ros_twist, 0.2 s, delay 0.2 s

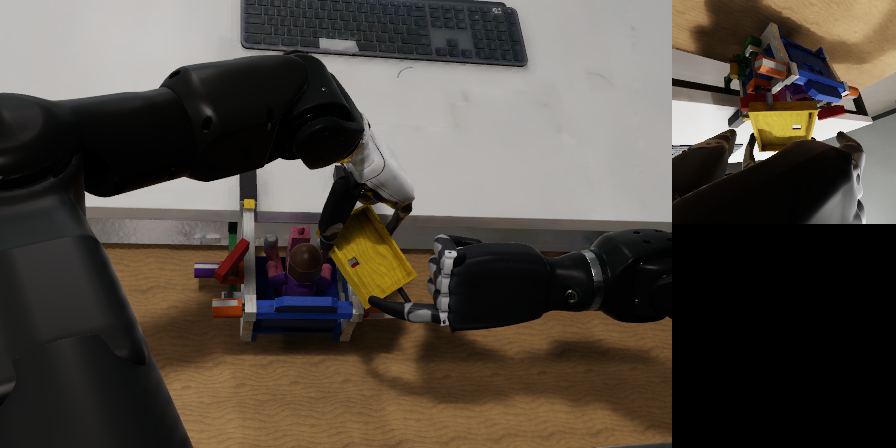R 383 23 98, 49 56 -67, -64 75 17, 86, tips -22 69 170, -24 165 174, -27 102 120, -46 104 116, -64 103 111. L 439 72 89, -17 13 -98, 47 -86 -20, 70, tips -7 75 167, -7 159 176, 7 99 121, 26 105 118, 44 109 116. Camera 8 192 713, 57 -13 -81, -2 -99 14

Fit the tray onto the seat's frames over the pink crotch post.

right_twist: {linear: {x: 0.053, y: -0.036, z: 0.104}, angular: {x: 0.31, y: 0.29, z: -0.45}}
right_gripper: {position: 0.092}
right_thumb: {thumb_x: 0.000, thumb_y: 0.000, thumb_z: 0.000}
right_index: {index_x: 0.000, index_y: 0.000, index_z: 0.000}
right_middle: {middle_x: 0.000, middle_y: 0.000, middle_z: 0.000}
right_ring: {ring_x: 0.000, ring_y: 0.000, ring_z: 0.000}
right_little: {little_x: 0.000, little_y: 0.000, little_z: 0.000}
left_twist: {linear: {x: 0.029, y: 0.039, z: 0.031}, angular: {x: -0.05, y: 0.30, z: 0.53}}
left_gripper: {position: 0.025}
left_thumb: {thumb_x: 0.000, thumb_y: 0.000, thumb_z: 0.000}
left_index: {index_x: 0.000, index_y: 0.000, index_z: 0.000}
left_middle: {middle_x: 0.000, middle_y: 0.000, middle_z: 0.000}
left_ring: {ring_x: 0.000, ring_y: 0.000, ring_z: 0.000}
left_little: {little_x: 0.000, little_y: 0.000, little_z: 0.000}
